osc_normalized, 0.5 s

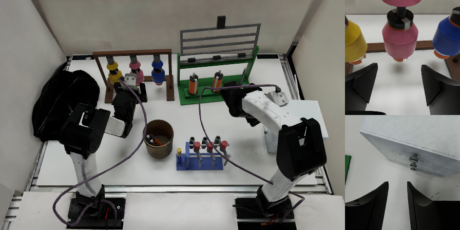R 312 -316 142, 28 -79 -54, -96 -27 -10, 29. L 487 194 106, 99 -7 -8, -7 -100 1, 73. Camera -178 14 954, 52 1 -85, 0 -100 -2

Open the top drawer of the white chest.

[-0.008, -0.036, 0.006, -0.014, 0.054, -0.028, 0.34, -0.002, 0.001, -0.006, 0.001, 0.005, 0.000, -0.75]
